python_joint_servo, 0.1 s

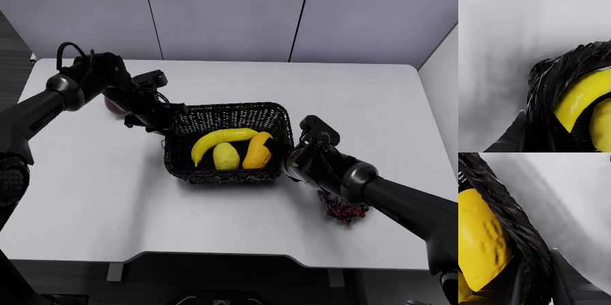R joints 36 97 -51 -23 30 87, 326 -143 84, 44 1 -90, -53 -80 -27, 18. L joints -15 113 -85 -17 58 -9, 400 134 85, 6 -29 -95, 9 -95 30, 12. Camera 24 -22 693, 47 2 -88, 4 -100 0
right.servo_j([0.633, 1.690, -0.896, -0.402, 0.528, 1.513])
right.gripper.move(0.018)
left.servo_j([-0.257, 1.978, -1.482, -0.299, 1.020, -0.149])
left.gripper.move(0.012)

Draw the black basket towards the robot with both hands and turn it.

right.servo_j([0.672, 1.666, -0.864, -0.444, 0.559, 1.650])
right.gripper.move(0.000)
left.servo_j([-0.252, 1.992, -1.503, -0.312, 1.052, -0.120])
left.gripper.move(0.000)
